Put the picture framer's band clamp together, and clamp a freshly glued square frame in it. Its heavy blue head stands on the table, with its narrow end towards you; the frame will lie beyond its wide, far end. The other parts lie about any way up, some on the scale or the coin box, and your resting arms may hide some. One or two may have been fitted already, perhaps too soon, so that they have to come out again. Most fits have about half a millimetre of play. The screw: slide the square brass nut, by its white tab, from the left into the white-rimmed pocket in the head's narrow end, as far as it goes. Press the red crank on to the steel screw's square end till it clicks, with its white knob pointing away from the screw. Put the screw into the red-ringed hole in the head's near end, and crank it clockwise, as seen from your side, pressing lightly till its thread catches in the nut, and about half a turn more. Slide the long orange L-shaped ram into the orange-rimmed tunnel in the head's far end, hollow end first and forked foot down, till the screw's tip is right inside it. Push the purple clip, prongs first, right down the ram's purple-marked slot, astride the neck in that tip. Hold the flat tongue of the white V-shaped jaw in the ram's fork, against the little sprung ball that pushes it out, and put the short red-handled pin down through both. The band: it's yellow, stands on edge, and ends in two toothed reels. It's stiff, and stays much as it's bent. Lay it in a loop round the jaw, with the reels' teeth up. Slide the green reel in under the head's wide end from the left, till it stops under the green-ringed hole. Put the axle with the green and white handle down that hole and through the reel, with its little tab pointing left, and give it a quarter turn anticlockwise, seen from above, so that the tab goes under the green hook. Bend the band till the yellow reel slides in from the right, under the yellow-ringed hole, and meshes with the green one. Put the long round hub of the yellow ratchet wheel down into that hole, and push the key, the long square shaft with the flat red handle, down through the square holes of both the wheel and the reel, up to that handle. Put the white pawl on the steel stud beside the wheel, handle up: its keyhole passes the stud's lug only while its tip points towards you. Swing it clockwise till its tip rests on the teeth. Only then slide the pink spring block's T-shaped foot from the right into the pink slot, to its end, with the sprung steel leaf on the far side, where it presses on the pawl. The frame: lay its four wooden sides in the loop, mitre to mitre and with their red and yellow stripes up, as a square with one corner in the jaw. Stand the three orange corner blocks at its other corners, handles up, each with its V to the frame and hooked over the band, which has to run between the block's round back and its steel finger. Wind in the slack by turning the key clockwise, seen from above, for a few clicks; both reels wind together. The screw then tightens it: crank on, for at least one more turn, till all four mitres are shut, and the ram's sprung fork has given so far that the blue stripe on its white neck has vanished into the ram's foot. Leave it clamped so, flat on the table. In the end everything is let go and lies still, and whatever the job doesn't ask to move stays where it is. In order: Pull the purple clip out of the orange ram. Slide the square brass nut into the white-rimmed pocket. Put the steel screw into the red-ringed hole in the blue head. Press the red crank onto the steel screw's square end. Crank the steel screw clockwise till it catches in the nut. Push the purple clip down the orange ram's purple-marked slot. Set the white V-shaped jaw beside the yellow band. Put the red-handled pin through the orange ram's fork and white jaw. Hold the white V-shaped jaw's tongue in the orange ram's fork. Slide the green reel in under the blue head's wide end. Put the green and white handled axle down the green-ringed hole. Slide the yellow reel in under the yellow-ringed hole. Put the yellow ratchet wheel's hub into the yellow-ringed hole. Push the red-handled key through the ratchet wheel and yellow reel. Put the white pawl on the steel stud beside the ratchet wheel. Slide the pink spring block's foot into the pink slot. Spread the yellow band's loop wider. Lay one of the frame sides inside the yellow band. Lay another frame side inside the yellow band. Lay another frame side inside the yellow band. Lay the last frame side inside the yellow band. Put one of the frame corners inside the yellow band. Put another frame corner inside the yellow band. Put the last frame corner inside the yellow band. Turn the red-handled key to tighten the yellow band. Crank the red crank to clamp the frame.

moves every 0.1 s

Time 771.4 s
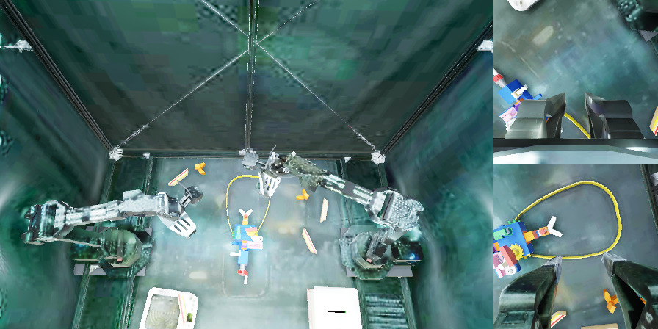C564 R518752357464593513533500594039 L451750315507600497424508564020

L526508514497478498500
L525509515498478498500
L525509516498478498500
L525510517497478499495
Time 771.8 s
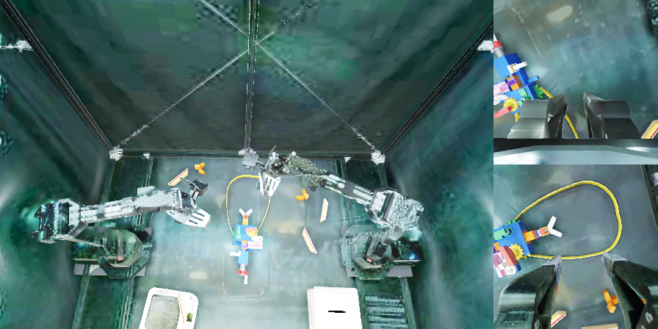C564 R518752357464593513533500594039 L460755319508600496409509541017

L524510518497477499495
L523510519497477498494
L523510518498478498500
L521511520498478498500
